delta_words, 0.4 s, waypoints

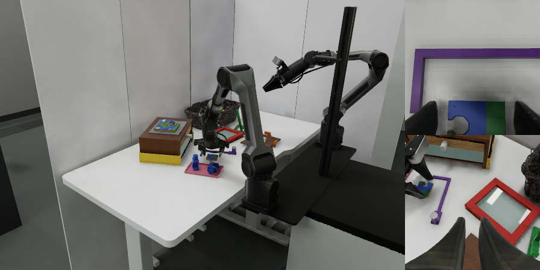R 275 367 1403, -82 57 -1, -1 0 100, 12. L 45 613 1275, 9 85 52, 98 0 -18, 58. Camera 636, 0 38 92, 100 -1 0

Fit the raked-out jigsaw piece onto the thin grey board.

R right 0 close 1 L right 1 down 9 away 3 cw 1 open 1
